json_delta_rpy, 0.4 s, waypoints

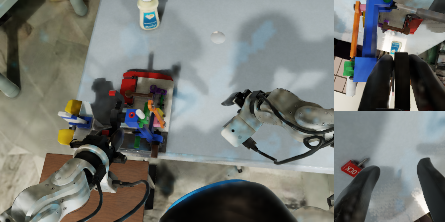R 267 -199 91, 38 4 -92, 78 52 34, 50. L 287 86 148, 62 -46 -64, 41 88 -23, 12. Camera 111 33 661, 33 -11 -94, -32 -95 0

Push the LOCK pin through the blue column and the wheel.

{"right": {"position": {"x": -8.5, "y": -44.5, "z": -23.8}, "rotation": {"roll": 1.3, "pitch": 12.9, "yaw": -28.8}}, "left": {"position": {"x": -0.2, "y": -0.2, "z": 0.1}, "grip": 0.00}}
